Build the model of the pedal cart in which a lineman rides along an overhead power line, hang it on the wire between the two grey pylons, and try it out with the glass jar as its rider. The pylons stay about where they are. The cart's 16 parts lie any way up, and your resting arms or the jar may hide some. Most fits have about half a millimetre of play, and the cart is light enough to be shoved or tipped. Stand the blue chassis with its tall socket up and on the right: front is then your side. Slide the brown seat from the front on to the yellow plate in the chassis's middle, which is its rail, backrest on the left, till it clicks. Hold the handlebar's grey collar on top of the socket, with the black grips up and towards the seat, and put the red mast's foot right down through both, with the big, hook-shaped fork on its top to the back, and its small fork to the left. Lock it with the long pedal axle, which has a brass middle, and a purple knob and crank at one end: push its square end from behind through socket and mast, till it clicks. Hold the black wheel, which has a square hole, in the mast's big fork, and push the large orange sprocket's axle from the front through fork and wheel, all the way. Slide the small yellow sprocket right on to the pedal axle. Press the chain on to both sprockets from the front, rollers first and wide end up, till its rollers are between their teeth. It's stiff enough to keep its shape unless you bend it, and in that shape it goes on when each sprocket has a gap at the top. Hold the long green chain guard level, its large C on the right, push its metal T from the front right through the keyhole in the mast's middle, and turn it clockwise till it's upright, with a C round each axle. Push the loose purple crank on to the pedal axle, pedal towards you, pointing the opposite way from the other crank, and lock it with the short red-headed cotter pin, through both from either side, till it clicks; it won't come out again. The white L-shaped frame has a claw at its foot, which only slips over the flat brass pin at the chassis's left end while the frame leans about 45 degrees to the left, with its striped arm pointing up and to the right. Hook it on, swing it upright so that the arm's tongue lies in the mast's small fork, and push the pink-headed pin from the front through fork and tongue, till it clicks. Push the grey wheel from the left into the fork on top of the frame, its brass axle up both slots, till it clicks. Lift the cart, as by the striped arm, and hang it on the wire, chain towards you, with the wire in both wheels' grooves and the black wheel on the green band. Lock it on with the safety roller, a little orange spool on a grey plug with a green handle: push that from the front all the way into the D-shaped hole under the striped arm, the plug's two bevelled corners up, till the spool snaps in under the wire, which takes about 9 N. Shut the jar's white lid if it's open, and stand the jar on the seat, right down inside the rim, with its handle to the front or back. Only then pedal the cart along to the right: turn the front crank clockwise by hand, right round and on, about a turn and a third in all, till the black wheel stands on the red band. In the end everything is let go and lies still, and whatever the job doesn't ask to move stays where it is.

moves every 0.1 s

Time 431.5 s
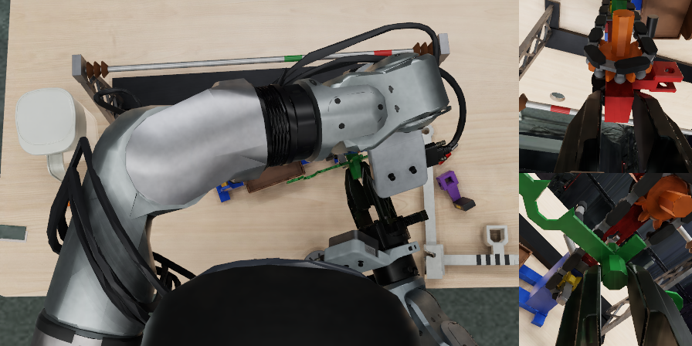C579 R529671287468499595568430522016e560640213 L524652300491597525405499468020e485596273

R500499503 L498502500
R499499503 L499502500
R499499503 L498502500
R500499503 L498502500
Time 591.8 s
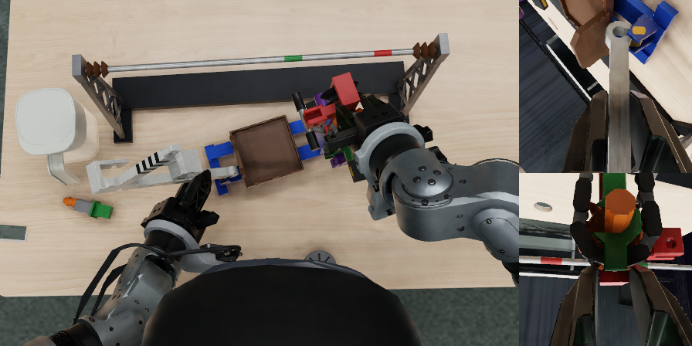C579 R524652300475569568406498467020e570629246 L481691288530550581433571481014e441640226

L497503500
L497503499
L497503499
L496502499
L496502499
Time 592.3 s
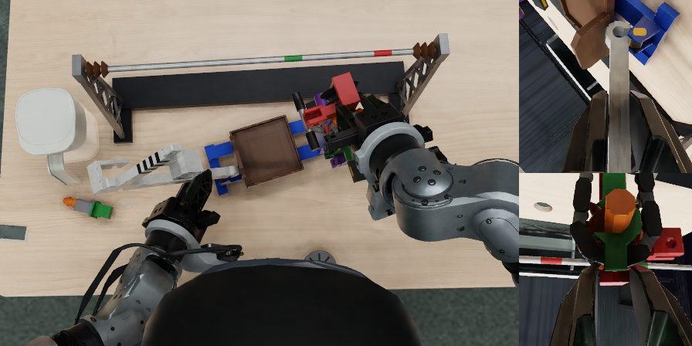C579 R524652300475569568406498467020e570629246 L481691288529550581433572480014e441640226

L500500500500500500490
L500500500
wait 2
L502499499500501500490
L505498499500501499490
L507498498
L507498498500502498490
L506497499500501500490
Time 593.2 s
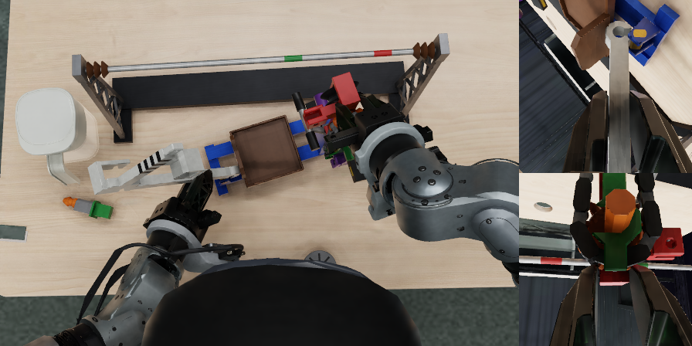C579 R524652300475569568406498467020e570629246 L481691288529551581433571479014e441641226

L506496499500500501490
L505496500
L505496500
L505497500
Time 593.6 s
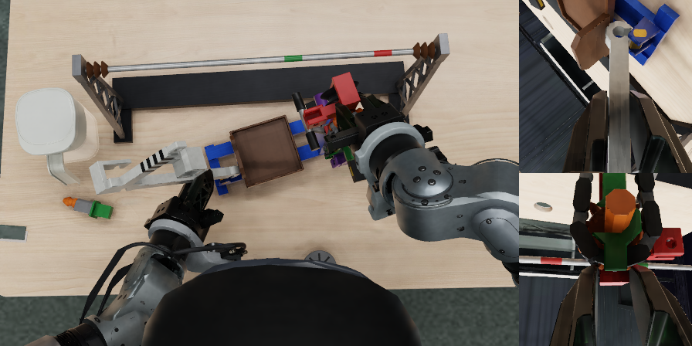C579 R524652300475569568406498467020e570629246 L482691288527552581432570477014e442641226

L505497500
L505497500
L505497500
L505497500
L504497500
L504497500
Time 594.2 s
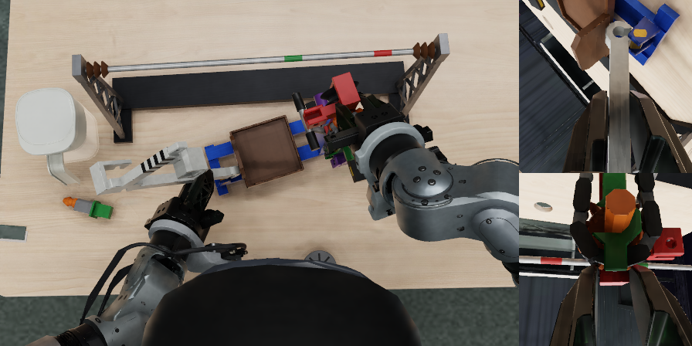C579 R524652300475569568406498467020e570629246 L482691288526552581432570477014e442641226

L504497500
L504497500
L504497500
L503497500
L503497500
L503497500
L503497500
L503498500
L503498500
L503498500
L503498500
L503498500
L503498501
L503498500
L503498500
L503498501
L503498501
L503498501
L503498501
L503498501
L502498501
L502499501
L502499501
L502498501
L501498501
L502499501
L502499501
L502498501
L501499501
L501499501
L502499501
L502499501
L501498501
L501499501
L502499501
L502499501
L501499501
L501498501
L501499501
L502498501
L502499501
L502499501
L501499501
hold
L501498501
L502498501
L502499501
L502499501
L501499501
hold
L501498501
L501499501
L502499501
L502499501
L501499501
hold
L501499501
L500499502
L498499502502500501490
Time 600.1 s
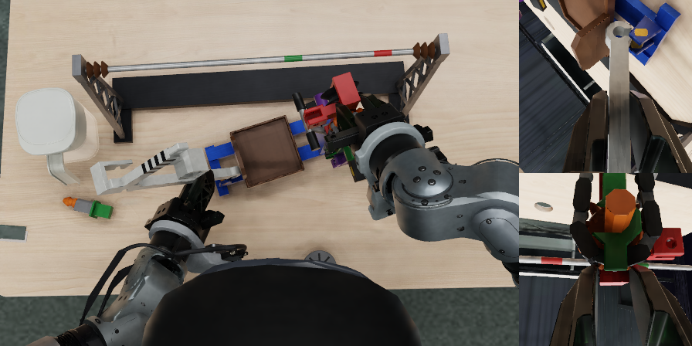C579 R524652301475569568406499467020e570629246 L482691288527552581432570478014e442641226

L498499502
L499499502
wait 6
L498500501
L498499501500498500490
L498499501
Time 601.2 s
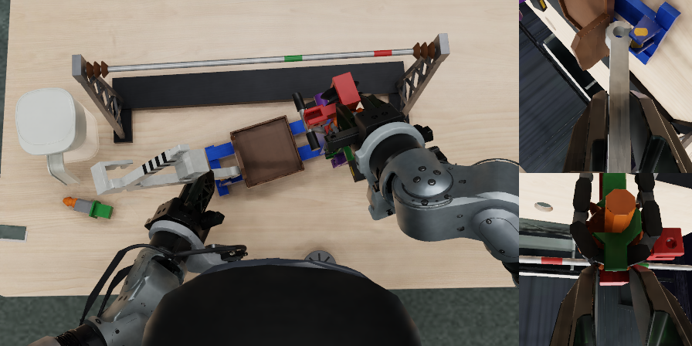C579 R524652301475569568406499467020e570629246 L482691288527551582432570479014e442641226

L498499501
L498499501
L498499501
L498499501
L498499501
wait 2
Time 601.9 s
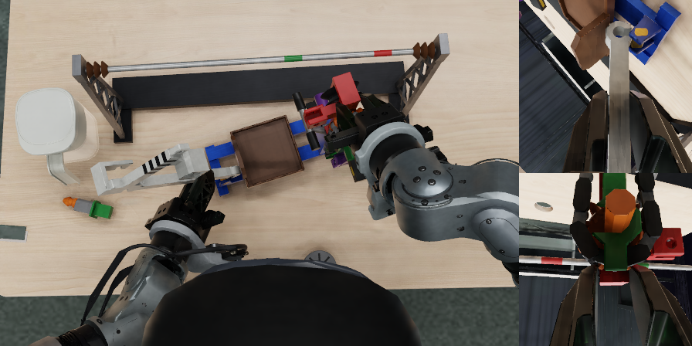C579 R524652301475569568406499467020e570629246 L482691288526551582432570478014e442641226

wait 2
L498500501
L496501502
L496501501
L496502501
L497503499
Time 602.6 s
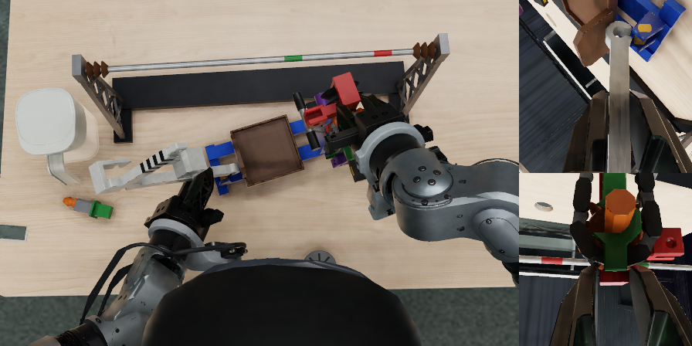C579 R524652301475569568406499467020e570629246 L482690288527550582432571479014e442641226

L496504499
L496504499
L496505498
L496505498
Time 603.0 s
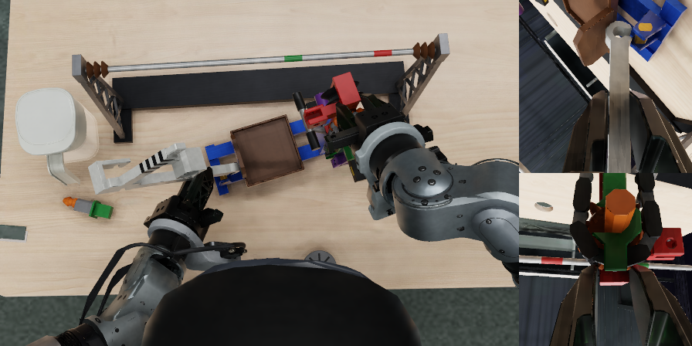C579 R524652301475569568406499467020e570629246 L482690289527549583432571480014e442641226

L495506498
L495506498
L495506497
L495506497
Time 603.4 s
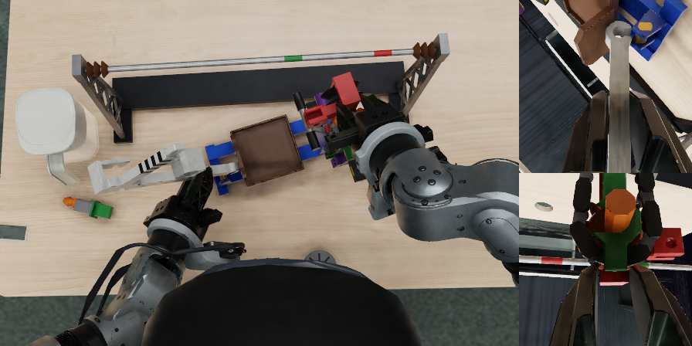C579 R524652301475569568406499467020e570629246 L481690289527549583433571480014e442641226

L495506497
L495506497
L495506497
L496506497
L496505498
L497504498
L497504498
L497504498
L497504498
L497504498
L497504498
L497504498
L497504498
L497504498
L497504498
L498503498
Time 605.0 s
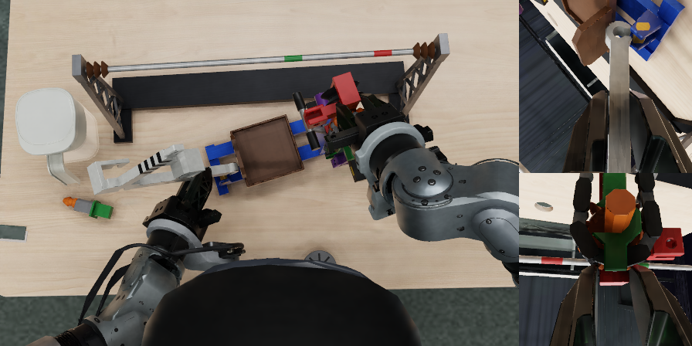C579 R524652301475569568406499467020e570629246 L481691289527549583433571480014e442641226

L496505499
L495506499498500500490
L495506499
L496506498
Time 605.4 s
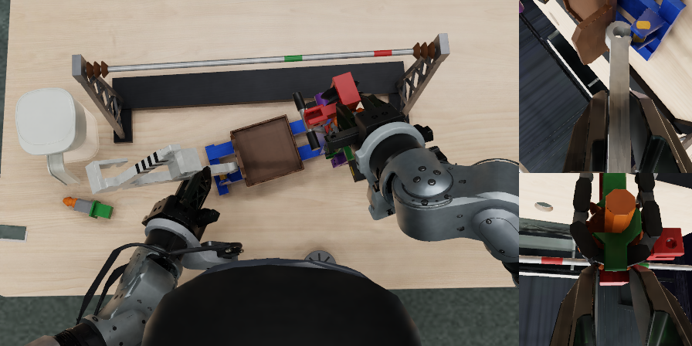C579 R524652301475569568406499467020e570629246 L481691289528548583434572481014e442641226

L497506498
L497506497
L498505497
L498505496
L497505496
L497504496
L496504497
L495504497
L496504498
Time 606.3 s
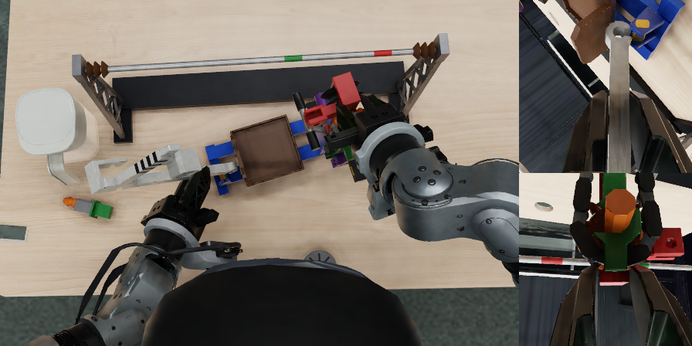C579 R524652301475569568406499467020e570629246 L481691289528548583433572481014e441641226

L496504499
L497505499
L497506499
L498506499
L499506498
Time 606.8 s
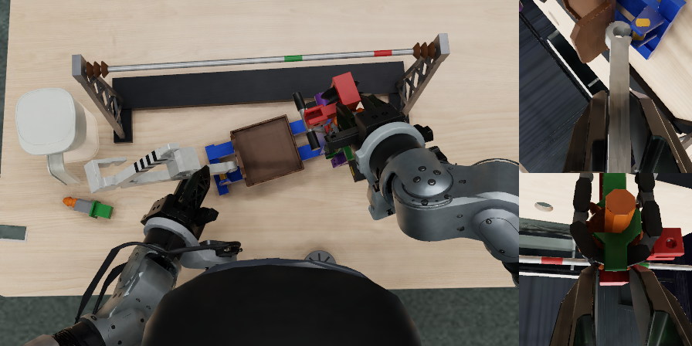C579 R524652301475569568406499467020e570629246 L481691289528548583434572481014e441641226

L499505497
L499505496
L499505496
L498505496
L498505496
L497505496
L496507496
L494509495
L494509495
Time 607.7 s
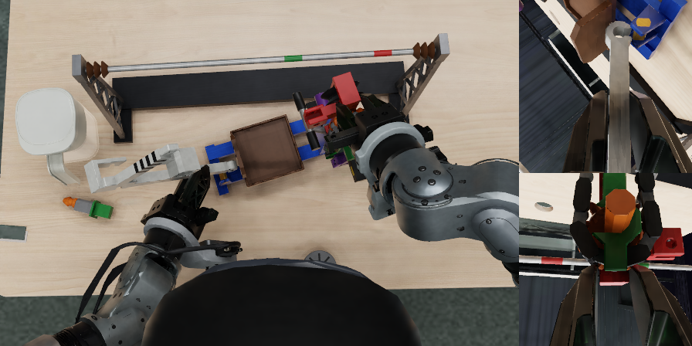C579 R524652301475569568406499467020e570629246 L481691289529547583434573482014e442641226

L492510495
L491512495497499501490
L492512495497499501490
L492511495496498502490
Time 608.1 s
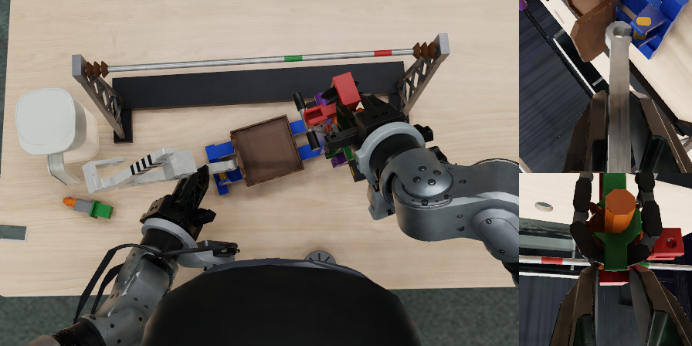C579 R524652301475569568406499467020e570629246 L480691289531545584435574484014e442641226

L500500500500500500490
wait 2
L498503499
L501502498499500500490
L503501497
L506500497499501499490
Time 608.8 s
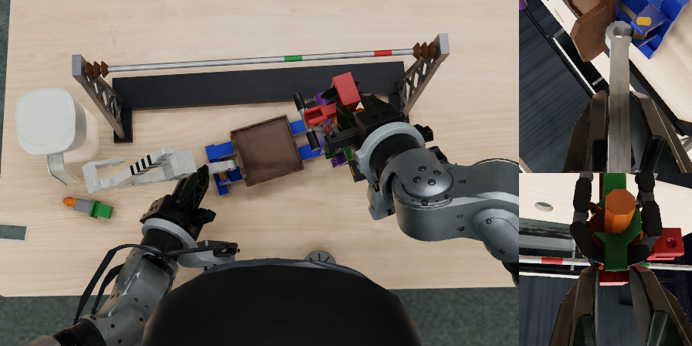C579 R524652301475569568406499467020e570629246 L480691289530545584435574484014e442641226

L506500497
L507500494497501501490
L508499492494501503490
L508499492494501503490
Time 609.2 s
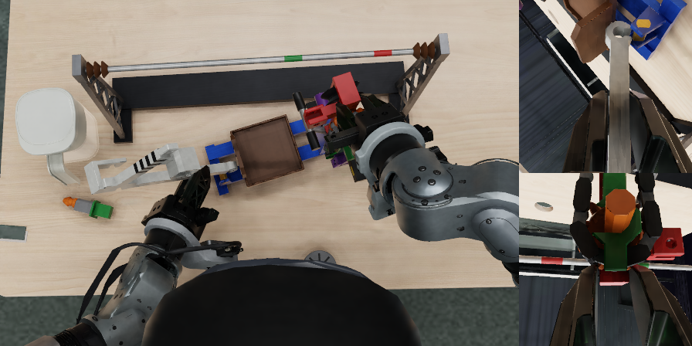C579 R524652301475569568406499467020e570629246 L481691289528549583434572479014e442641226

L507499494496501502490
L506500496
L505500497
L504500498
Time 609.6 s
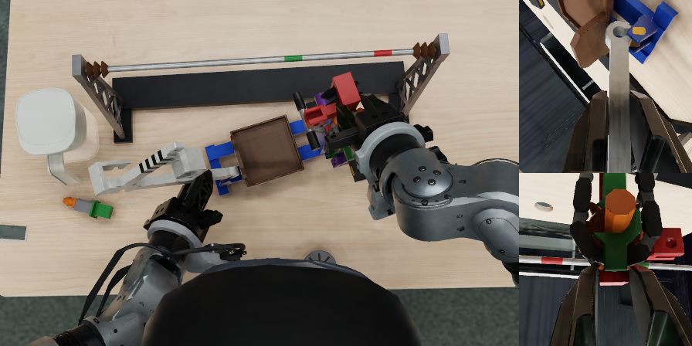C579 R524652301475569568406499467020e570629246 L481691288527552581433570477014e441640226

L505499498
L504499498
L504499498
L504499498
L505499498
L505499498
L504499498
L504499499
L504499499
L504499499
L504499499
L504499498
L503499499
L503499499
L503499499
L503499499
L503499499
L503499499
L502499500
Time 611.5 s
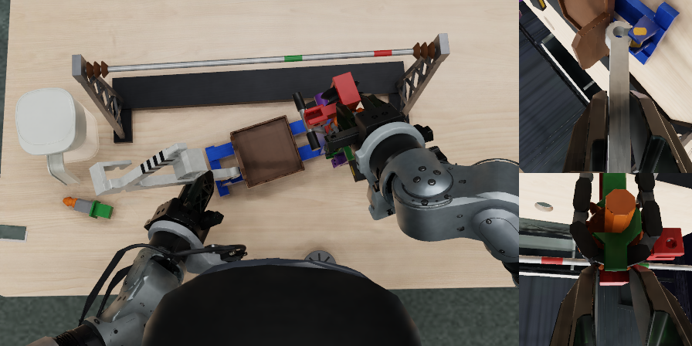C579 R524652301475569568406499467020e570629246 L482691287527552581432570478014e441640226

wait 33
L499499500501499501490
L498499500
L498499500
hold
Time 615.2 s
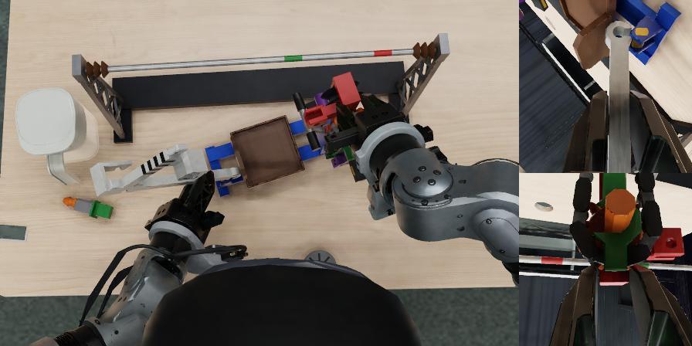C579 R524652301475569568406499467020e570629246 L482691287527551581432570478014e441641226

hold
hold
hold
hold
hold
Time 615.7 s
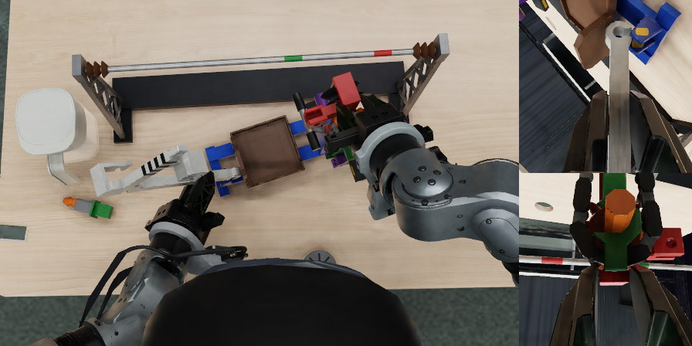C579 R524652301475569568406499467020e570629246 L482691287527551581432570478014e441641226

hold
L497500501501498501490
L496500501
L496500501
L497500501
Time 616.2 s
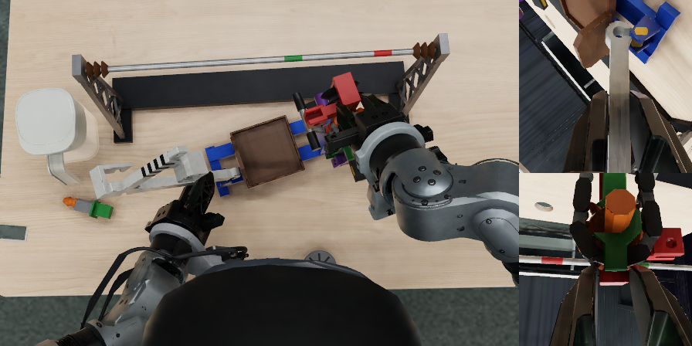C579 R524652301475569568406499467020e570629246 L482691287526551582432570478014e442641225

L497500502
L497500501
L497500501
L497500501
L498500502
L498500502
L498500501
L498500501
L498500501
L498500502
L498500501
L498500501
L498500501
L498500501
L498500501
L499500501
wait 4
L499500502
L499499503
L499499502
L499499502
L499499502
L499499502
L499499502
L499499502
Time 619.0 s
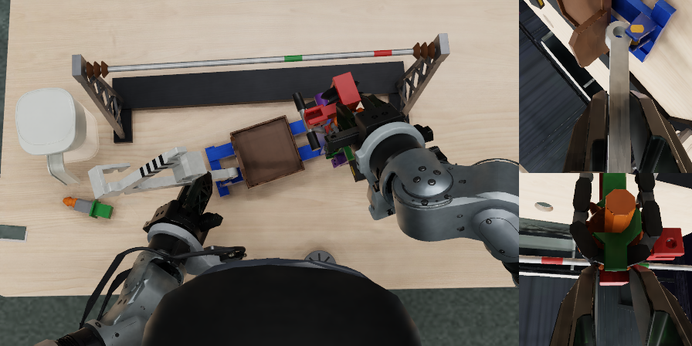C579 R524652301475569568406499467020e570629246 L481691287526551582432570478014e442641225

L499499502
L499499502
L499499502
L499499502
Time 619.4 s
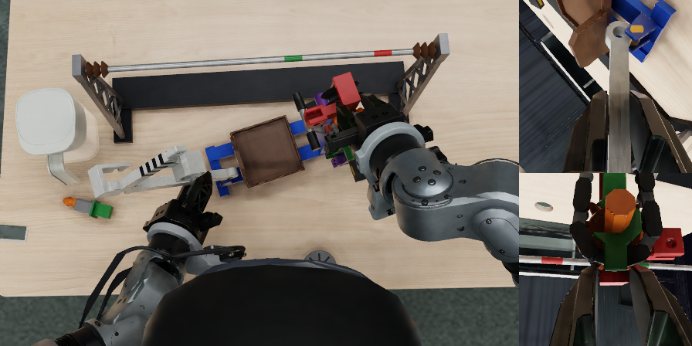C579 R524652301475569568406499467020e570629246 L481691287526551582432570478014e442641225

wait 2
L499499502
L499499502
L499499502
L499500501
L498500501
L498500500
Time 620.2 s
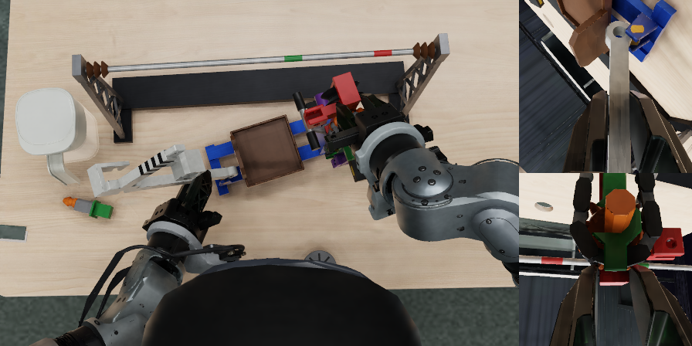C579 R524652301475569568406499467020e570629246 L481691288526551582432570478014e442641226

L498501500
L498501500
L497501500
L497501500
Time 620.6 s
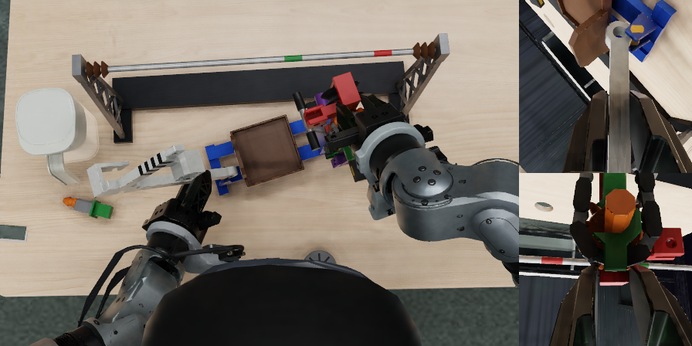C579 R524652301475569568406499467020e570629246 L481691288526551582432570478014e441641226

L497502500
L497502500
L497502500
L497502500
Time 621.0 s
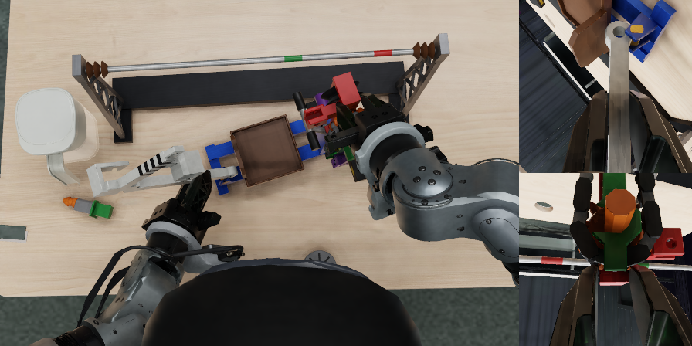C579 R524652301475569568406499467020e570629246 L481691288527550582432570479014e441641226

L497502500
L497501500
L497501499
L497501499
L497501500
L497502500
L496502501
L495502503
L496502502
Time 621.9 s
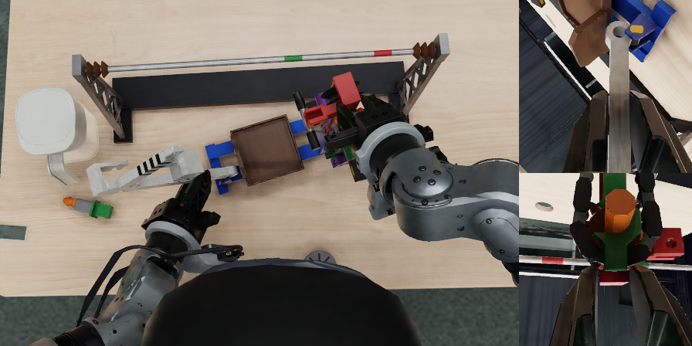C579 R524652301475569568406499467020e570629246 L481691288527550582432571480014e441641226

L496502502
L497502501
L497502501
L497502500
L497501499
L497501499
L497501499
L496500500
L495500500
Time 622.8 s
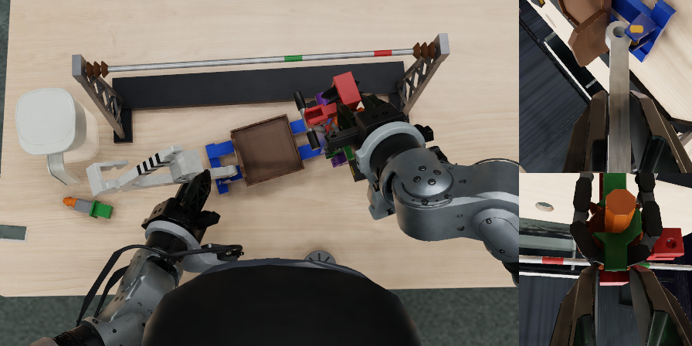C579 R524652301476569568406499467020e570629246 L481691288527550582432571479014e441641226

L495500501
L495500502
L497500502
L498501503
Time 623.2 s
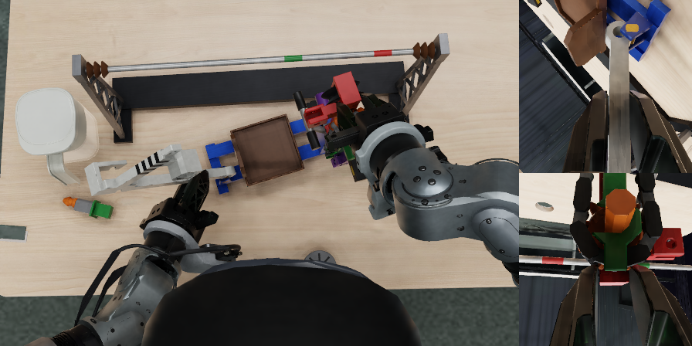C579 R524652301476569568406499467020e570629246 L480692288527551582432570479014e441640226

L499501503
L499501502
L500500500500500500490
hold
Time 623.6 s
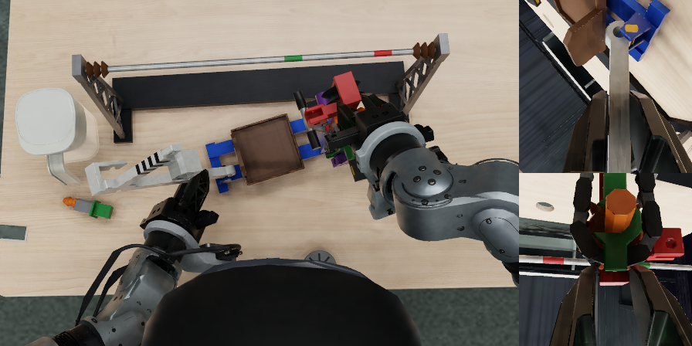C579 R524652301476569568405499467020e570629246 L480692288527551582432570479014e441641226

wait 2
L502501499
L505502497499502499490
L507502496498502499490
L507502496498502499490
L508502497498503499490
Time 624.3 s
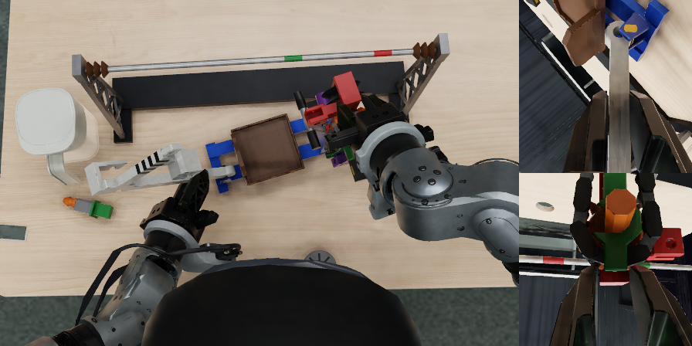C579 R524652301476569568405499467020e570629246 L480692288527551582432570478014e441640226

L508501497498503499490
L507502497498503499490
L500500500500500500490
hold
